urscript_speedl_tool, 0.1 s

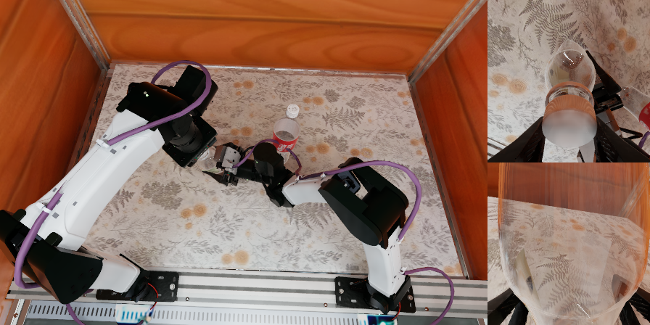R -82 695 335, -93 18 31, 26 -26 93, 68. L -93 567 299, 11 97 23, 68 -24 70, 38. Camera 779, 2 90 43, 100 -2 0

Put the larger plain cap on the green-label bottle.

speedl(in_tool([-0.003, -0.003, 0.000, 0.00, 0.00, 0.00]), a=5) # right
rq_move(95) # right
speedl(in_tool([0.000, 0.000, 0.000, 0.00, 0.00, 0.00]), a=5) # left
rq_move(178) # left
